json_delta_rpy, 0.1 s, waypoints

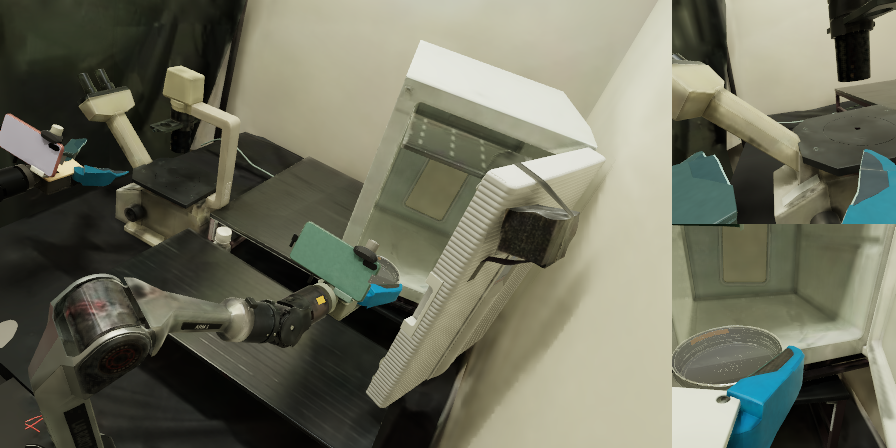R 501 -457 291, 96 -28 -8, -28 -96 0, 106. L 507 238 229, 100 -8 4, -7 -99 -14, 143. Camera -241 -538 822, 83 21 -52, 40 -87 28

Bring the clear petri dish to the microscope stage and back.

{"right": {"position": {"x": 45.5, "y": -41.8, "z": -0.6}, "rotation": {"roll": -0.1, "pitch": -0.8, "yaw": 0.5}, "grip": 0.71}, "left": {"position": {"x": 0.0, "y": 0.0, "z": 0.2}}}
